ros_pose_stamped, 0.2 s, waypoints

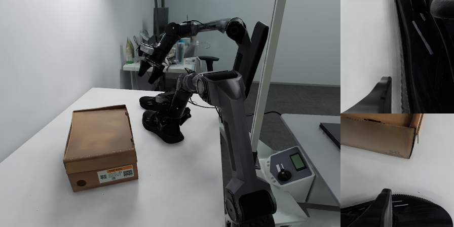R 377 -231 224, 48 41 -78, 63 -77 -2, 99. L 251 -125 56, 30 -19 -93, -71 -70 -9, 99. Camera 121 661 552, 14 -86 -48, -99 -16 0
right_pose: {position: {x: 0.3766, y: -0.2308, z: 0.2237}, orientation: {x: -0.889, y: -0.314, z: -0.309, w: 0.120}}
right_gripper: {position: 0.0991}
left_pose: {position: {x: 0.2511, y: -0.1249, z: 0.0560}, orientation: {x: 0.904, y: -0.386, z: 0.180, w: 0.028}}
left_gripper: {position: 0.0986}

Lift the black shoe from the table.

right_pose: {position: {x: 0.3765, y: -0.2310, z: 0.2238}, orientation: {x: -0.889, y: -0.314, z: -0.309, w: 0.120}}
right_gripper: {position: 0.1004}
left_pose: {position: {x: 0.2539, y: -0.1233, z: 0.0469}, orientation: {x: 0.907, y: -0.379, z: 0.181, w: 0.031}}
left_gripper: {position: 0.0991}
